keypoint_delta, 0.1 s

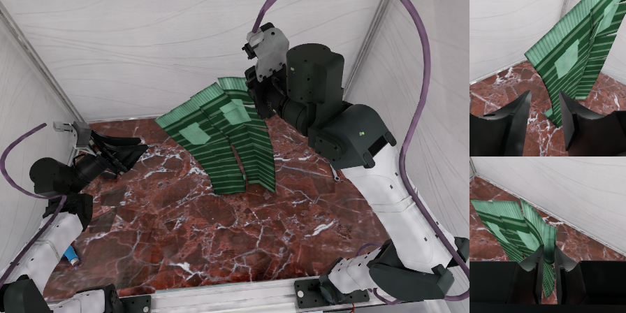R 35 369 430, -48 22 85, 83 -20 52, 12. L -259 533 416, 71 -17 69, 66 -19 -73, 34. Camera 854, -1 82 57, 100 1 0

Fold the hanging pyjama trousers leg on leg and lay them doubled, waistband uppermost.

R500500497507501503487505492 L492503448470498540454519527
